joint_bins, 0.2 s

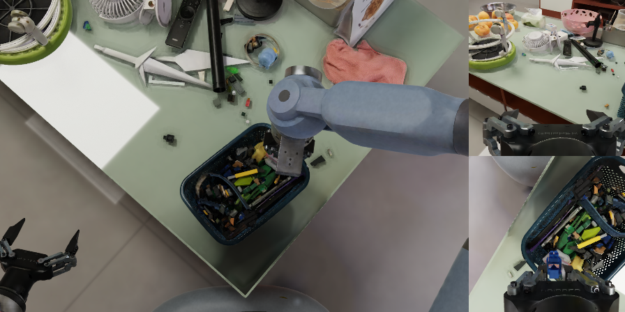R joints 48 61 -101 102 2 11 -54, 413 -111 148, -1 -1 -100, 20 98 -1, 22. L joints 112 -78 -73 -136 -19 34 40, 292 333 206, 78 -22 -59, -25 -97 3, 103. Camera 127 4 1285, 25 -1 -97, -5 -100 0

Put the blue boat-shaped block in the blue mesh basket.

123 138 132 132 131 113 128 30 128 128 128 128 128 128 128 255
